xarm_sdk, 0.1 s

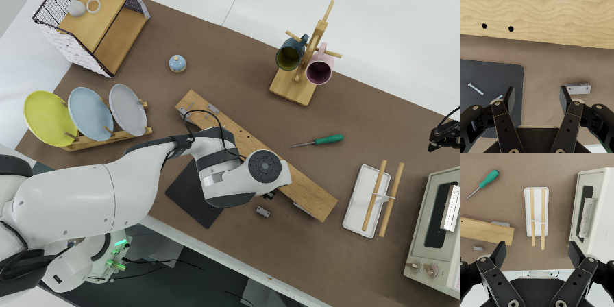R 565 -369 381, -5 -5 -100, 0 -100 5, 88. L 361 4 91, 0 1 -100, -16 -99 -1, 63. Camera 228 16 979, 23 10 -97, 41 -91 0
right.set_servo_cartesian([565.1, -369.4, 381.0, 177.4, 3.0, -0.2])
right.set_gripper_position(850)
left.set_servo_cartesian([361.2, 3.9, 90.8, -179.2, 0.2, -9.0])
left.set_gripper_position(607)

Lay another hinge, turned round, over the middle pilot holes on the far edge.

left.set_servo_cartesian([336.1, -36.9, 72.8, -180.0, -0.2, -8.2])
left.set_gripper_position(606)
